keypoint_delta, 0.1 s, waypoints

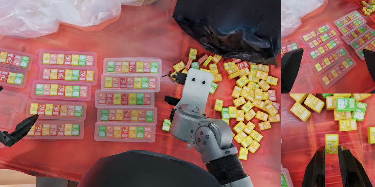R 109 770 151, 15 90 42, 95 -1 -31, 14. L -225 618 119, 52 59 62, 79 -5 -61, 82. Camera 799, 0 98 22, 100 0 0

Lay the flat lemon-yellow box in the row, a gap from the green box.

R492495479507499498493500502 L500500500
